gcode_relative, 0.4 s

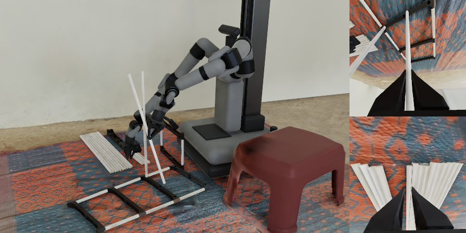R 522 -139 37, 10 2 -99, 97 20 10, 17. L 495 204 300, 39 -2 -92, 6 100 1, 11. Camera 915 1701 966, -32 -88 -34, -94 34 0

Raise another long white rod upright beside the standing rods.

T1 G91 G1 X-0.3 Y-0.2 Z-15.7 A0.1 B0.0 C0.1 S17.8
T2 G91 G1 X2.6 Y-8.4 Z-2.8 A0.1 B-0.2 C0.3 S0.0
